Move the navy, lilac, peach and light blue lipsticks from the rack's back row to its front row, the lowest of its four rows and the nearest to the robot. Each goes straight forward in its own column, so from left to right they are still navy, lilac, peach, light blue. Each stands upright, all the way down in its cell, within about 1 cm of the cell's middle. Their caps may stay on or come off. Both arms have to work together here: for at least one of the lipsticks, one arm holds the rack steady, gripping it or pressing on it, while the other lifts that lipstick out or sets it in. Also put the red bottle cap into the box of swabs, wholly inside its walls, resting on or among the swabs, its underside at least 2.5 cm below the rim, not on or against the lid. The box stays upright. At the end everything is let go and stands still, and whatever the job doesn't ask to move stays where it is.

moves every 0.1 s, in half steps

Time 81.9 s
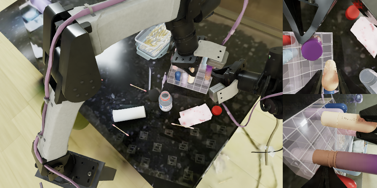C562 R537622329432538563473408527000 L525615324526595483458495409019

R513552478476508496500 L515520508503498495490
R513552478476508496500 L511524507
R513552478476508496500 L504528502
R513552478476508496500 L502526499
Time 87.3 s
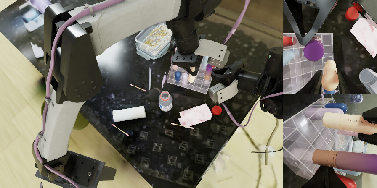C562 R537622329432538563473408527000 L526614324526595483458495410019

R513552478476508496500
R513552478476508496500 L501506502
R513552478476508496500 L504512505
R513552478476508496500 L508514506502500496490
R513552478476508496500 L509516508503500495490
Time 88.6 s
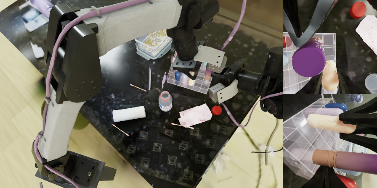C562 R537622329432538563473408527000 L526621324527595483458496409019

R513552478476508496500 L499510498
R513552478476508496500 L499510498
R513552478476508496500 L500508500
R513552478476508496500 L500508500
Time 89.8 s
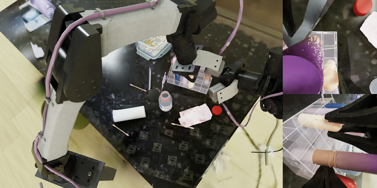C562 R537622329432538563473408527000 L526625324527595484458497409019

R513552478476508496500 L507506505
R513552478476508496500 L505504503
R513552478476508496500 L505502503500500497490
R513552478476508496500 L504502502
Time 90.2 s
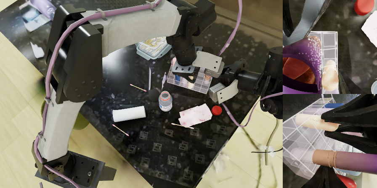C562 R537622329432538563473408527000 L526626324527595484458497409019

R513552478476508496500
R513552478476508496500 L504502502
R513552478476508496500 L504502502
R513552478476508496500 L504502502
R513552478476508496500 L504502502
R513552478476508496500
R513552478476508496500
R513552478476508496500
R513552478476508496500 L503502500500500497514
R513552478476508496500 L503502500500500497513
R513552478476508496500 L501502502502500499510
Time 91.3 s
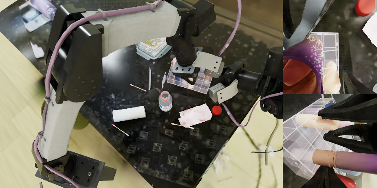C562 R537622329432538563473408527000 L526627324529594484458497409031

R513552478476508496500 L497498500
R513552478476508496500
R513552478476508496500
R513552478476508496500 L497480500
R513552478476508496500 L499462498
R513552478476508496500 L501430502500498497508
R513552478476508496500 L504398505499494493508
R513552478476508496500 L518386521500490484500
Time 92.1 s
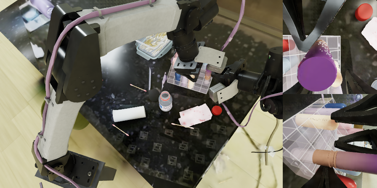C562 R537622329432538563473408527000 L528621326531594485459499409038

R513552478476508496500 L525386533499486480500
R513552478476508496500 L536412546499484477500
R513552478476508496500 L534446550497484481500
R513552478476508496500 L527490545494486487500
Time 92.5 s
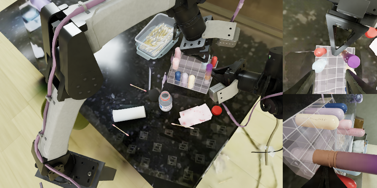C562 R537622329432538563473408527000 L535606333544589490465507406038

R512552477476508496500 L520524527489490496500
R512552477476508496500 L513530515490494501500
R513552478476508496500 L512520514493496501500
R512552477476508496500 L505514509494498500500
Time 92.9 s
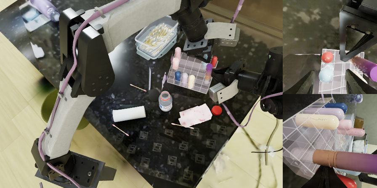C562 R537622329432538563473408527000 L538612336545589488468503405038

R512552477476508496500 L500510506
R512552477476508496500 L497512503494498502500
R512552477476508496500 L495518504494498502500
R512552477476508496500 L495516504494498502500
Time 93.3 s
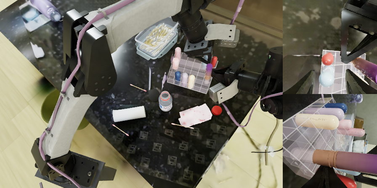C562 R537622329432538563473408527000 L538614336544589487468502405038

R512552477476508496500 L495514504
R512552477476508496500 L495512504
R513552478476508496500 L497512503
R512552477476508496500 L497510503
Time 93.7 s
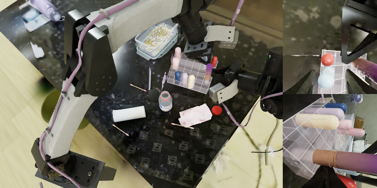C562 R537622329432538563473408527000 L538615336544589486469501405038

R512552477476508496500 L497506503
R512552477476508496500 L495506504
R512552477476508496500 L497506503
R512552477476508496500 L497506503
R512552477476508496500 L496506501
R512552477476508496500 L496504501
R512552477476508496500
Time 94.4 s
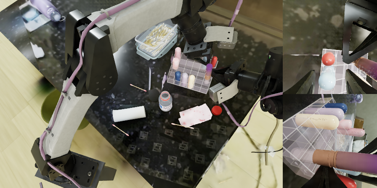C562 R537622329432538563473408527000 L538616337544589486469500405038

R513552478476508496500
R512552477476508496500
R512552477476508496500
R512552477476508496500 L500498503
R512552477476508496500 L498498504
R512552477476508496500 L498498504500502500472
R512552477476508496500 L498498504500502500472
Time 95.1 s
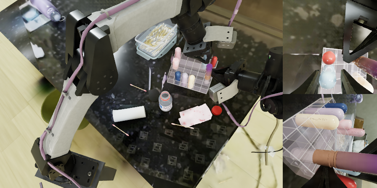C562 R537622329432538563473408527000 L537616337544589486469500405023

R512552477476508496500 L500496503500502500484
R512552477476508496500 L500498503500502500491
R513552478476508496500 L500496500502502499491
R512552477476508496500 L500496500502502499491
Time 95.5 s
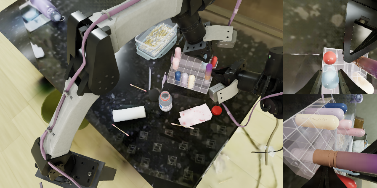C562 R537622329432538563473408527000 L537616337544589485470499405020

R512552477476508496500 L500492500
R513552478476508496500 L500486500
R512552477476508496500 L500480500
R512552477476508496500 L500474500504500499490
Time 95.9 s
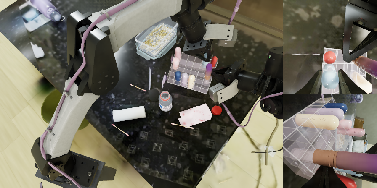C562 R537622329432538563473408527000 L537614337544588485469500405020

R513552478476508496500 L500476500
R512552477476508496500 L500476500
R512552477476508496500 L500470500
R512552477476508496500 L501468502507500496490
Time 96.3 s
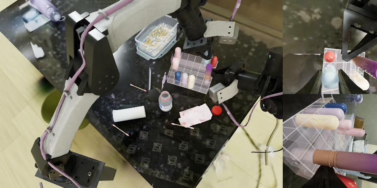C562 R537622329432538563473408527000 L537612337545588486469500405019

R512552477476508496500 L499474498507500499490
R512552477476508496500 L497474497509500498490
R512552477476508496500 L499464498510500497490
R512552477476508496500 L499458498512500495490
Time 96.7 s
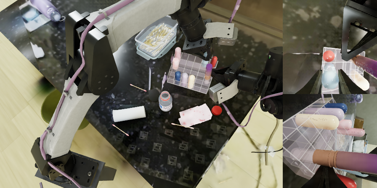C562 R537622329432538563473408527000 L537613337544589485469499405019

R512552477476508496500 L500448500512500495490
R513552478476508496500 L500450500512500495490
R512552477476508496500 L500452500512500495490
R513552478476508496500 L500454500512500495490
R512552477476508496500 L501454502510500494490
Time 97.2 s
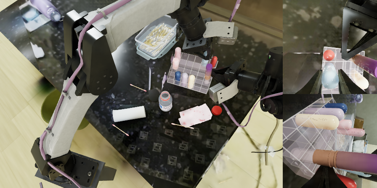C562 R537622329432538563473408527000 L537612337544589486469500405019

R513552478476508496500 L498456501510500494490
R512552477476508496500 L500458500510500497490
R512552477476508496500 L500462500510500497490
R513552478476508496500 L500476503507500499490
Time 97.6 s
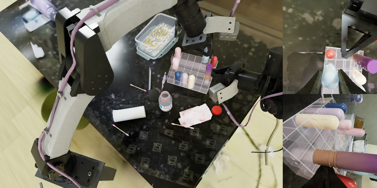C562 R537622329432538563473408527000 L536607337546588489470504405019

R512552477476508496500 L501490502
R512552477476508496500
R513552478476508496500 L503504497
R513552478476508496500 L504504499
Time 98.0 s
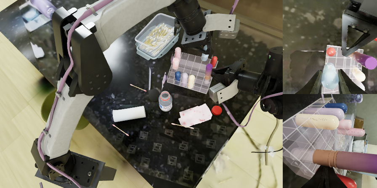C562 R537622329432538563473408527000 L536606337546589491470505405019

R512552477476508496500 L506506498
R512552477476508496500 L504508499
R513552478476508496500 L502514496
R512552477476508496500 L500514497
R512552477476508496500 L502514499
R513552478476508496500 L500514500
R512552477476508496500 L500514500
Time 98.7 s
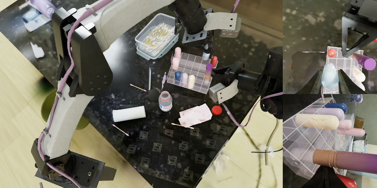C562 R537622329432538563473408527000 L536605337546588491469506405019

R512552477476508496500 L500512500
R512552477476508496500 L500508500
R512552477476508496500
R513552478476508496500
